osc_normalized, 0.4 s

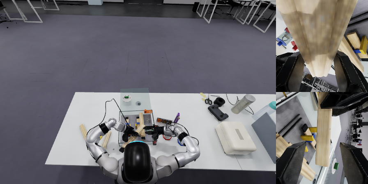R 249 -67 179, 18 89 -41, 31 34 89, 42. L 231 3 165, 3 -58 -81, 58 67 -46, 34. Camera -108 13 1027, 65 -3 -76, -3 -100 2

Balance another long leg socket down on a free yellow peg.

[-0.006, -0.001, 0.002, -0.014, -0.016, 0.020, -0.01, 0.000, 0.000, 0.000, 0.000, 0.000, 0.000, 1.00]
